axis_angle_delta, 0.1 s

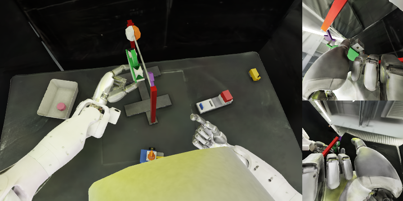R 339 -157 194, 12 51 85, -66 -60 45, 40, tips -53 -71 200, -48 -119 199, -27 -77 97, -7 -79 92, 11 -86 82. L 529 19 223, 12 -99 0, 99 12 -8, 30, tips -49 74 196, -49 114 195, -27 78 98, -6 80 93, 13 86 84. Camera 171 32 800, 41 -7 -91, -17 -99 0

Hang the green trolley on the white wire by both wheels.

right position: 0.0 0.0 0.0; rotation: 0.91 0.40 -0.11 0.1; gripper: 4.2; thumb: 0.0 0.0 0.0; index: 0.0 0.0 0.0; ring: 0.0 0.0 0.0
left position: 0.1 -0.3 0.0; gripper: 0.0; thumb: 0.0 0.0 0.0; ring: 0.0 0.0 0.0
